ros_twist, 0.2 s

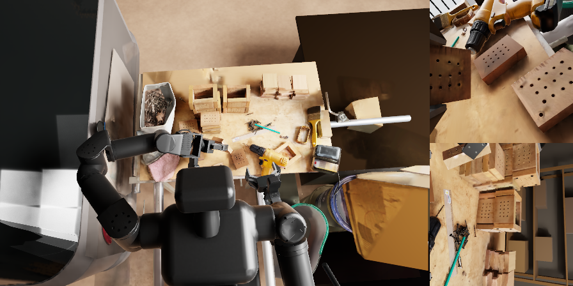R 248 -223 140, 94 16 -29, 16 -99 -3, 107. L 350 -65 97, 14 -70 -70, 43 68 -60, 66. Camera 1 -27 1258, 30 -1 -95, -6 -100 -1

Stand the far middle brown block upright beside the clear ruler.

right_twist: {linear: {x: 0.000, y: 0.000, z: 0.000}, angular: {x: 0.00, y: 0.00, z: 0.00}}
right_gripper: {position: 0.107}
left_twist: {linear: {x: 0.001, y: -0.012, z: -0.010}, angular: {x: 0.32, y: -0.82, z: -1.37}}
left_gripper: {position: 0.024}
